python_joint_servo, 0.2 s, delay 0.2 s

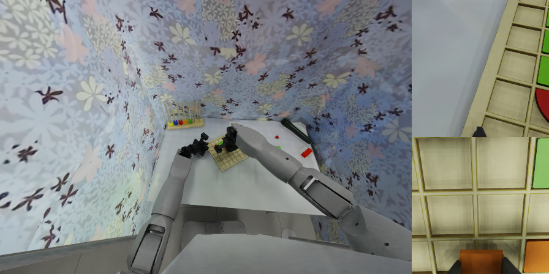R joints -32 -24 55 74 48 -10 79, 568 -89 27, 0 0 -100, 89 47 0, 23. L joints 4 6 -12 -75 -12 15 35, 614 51 19, 60 -59 -55, -71 -71 -1, 0. Torso joints -205. Base. Camera 162 61 824, 53 0 -85, -1 -100 0
right.servo_j([-0.562, -0.417, 0.956, 1.297, 0.844, -0.182, 1.380])
right.gripper.move(0.023)
left.servo_j([0.075, 0.105, -0.217, -1.307, -0.218, 0.263, 0.606])
left.gripper.move(0.000)
torso.move(-0.205)
base.move(0.000, 0.000, 0.000)

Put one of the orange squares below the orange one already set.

right.servo_j([-0.583, -0.397, 0.965, 1.245, 0.842, -0.153, 1.374])
right.gripper.move(0.016)
left.servo_j([0.069, 0.105, -0.219, -1.299, -0.226, 0.275, 0.597])
